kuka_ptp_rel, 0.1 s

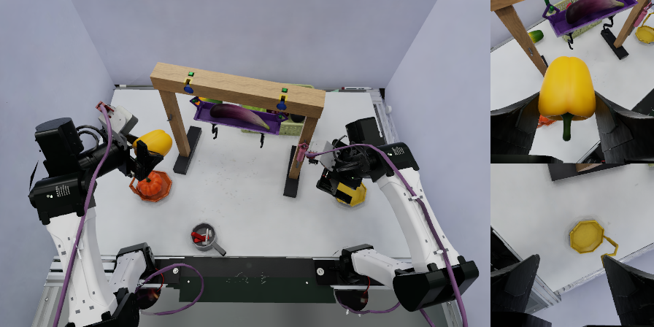R joints 13 65 72 -74 -10 -53, 213 -255 204, 33 25 -91, 89 -40 22, 92. L joints 15 51 81 -62 50 27, 211 241 361, 73 -59 -34, -63 -77 -1, 68. Camera -172 21 944, 51 -1 -86, 0 -100 1

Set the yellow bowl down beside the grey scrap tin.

R: PTP_REL {A1 -2.52, A2 2.05, A3 2.41, A4 -1.33, A5 0.67, A6 -2.14}
L: GRIP(26.9)
